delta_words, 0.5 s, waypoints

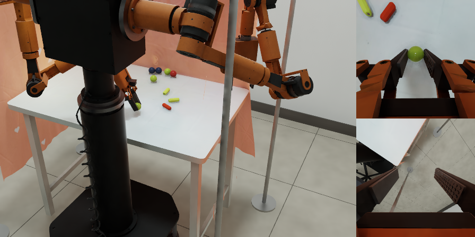R 226 786 1392, -1 100 -1, 98 1 21, 72. L -181 1014 1642, 39 91 -10, -22 -1 -97, 33. Camera 1056, 0 55 84, 100 0 0

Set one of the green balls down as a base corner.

R right 0 tipaway 0 L down 6 away 1 tipaway 0 close 5
